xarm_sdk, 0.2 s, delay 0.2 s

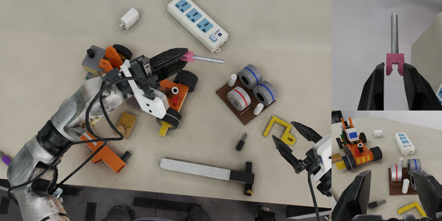R 306 -216 160, 68 71 -21, 72 -69 0, 47. L 380 10 286, 59 -80 4, -21 -20 -96, 19. Camera 60 -6 935, 32 5 -95, 15 -99 0
right.set_servo_cartesian([305.9, -215.6, 160.1, -179.7, -78.1, 46.1])
right.set_gripper_position(490)
left.set_servo_cartesian([379.6, 10.3, 286.3, -87.5, -16.7, -144.3])
left.set_gripper_position(202)

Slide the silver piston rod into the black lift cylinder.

right.set_servo_cartesian([305.8, -215.4, 160.2, -179.8, -78.2, 46.1])
right.set_gripper_position(500)
left.set_servo_cartesian([368.8, -12.0, 259.3, -105.7, 7.0, -150.8])
left.set_gripper_position(43)
